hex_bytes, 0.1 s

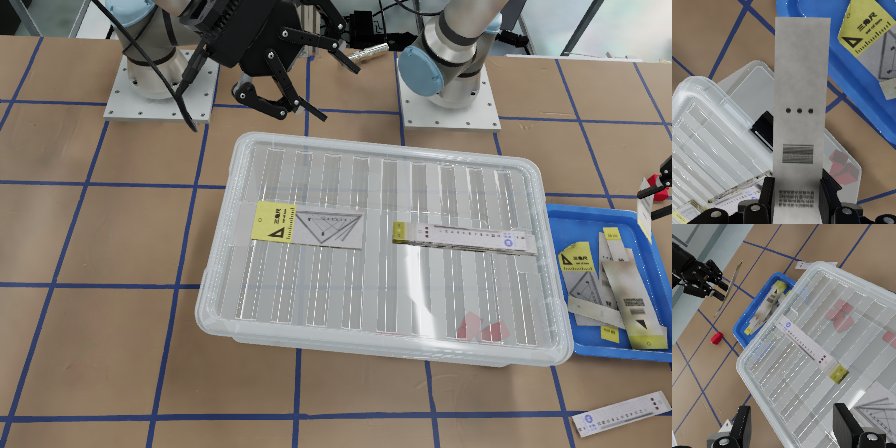R 20 359 379, 75 66 -3, -55 59 -59, 59. L 535 551 366, -57 82 -1, 55 37 -75, 34. Camera 830, 5 87 49, 100 -6 0

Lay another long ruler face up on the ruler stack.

8157718B883A7FF9CD5246D373088C8836B599ABD6
